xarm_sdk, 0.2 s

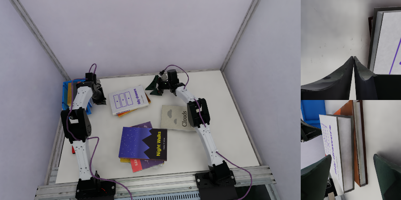R 580 -8 42, 32 88 -36, 9 -40 -91, 68. L 502 291 49, 34 -9 -94, 20 -97 17, 0. Camera -101 14 976, 54 -2 -84, -7 -100 -2
right.set_servo_cartesian([580.5, -8.1, 41.7, -111.4, -11.9, -15.3])
right.set_gripper_position(665)
left.set_servo_cartesian([501.5, 290.9, 48.8, 169.9, -18.0, 14.8])
left.set_gripper_position(0)

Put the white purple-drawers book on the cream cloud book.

right.set_servo_cartesian([580.5, -8.1, 41.8, -111.4, -11.9, -15.3])
right.set_gripper_position(654)
left.set_servo_cartesian([504.9, 273.1, 50.2, 169.8, -18.0, 14.8])
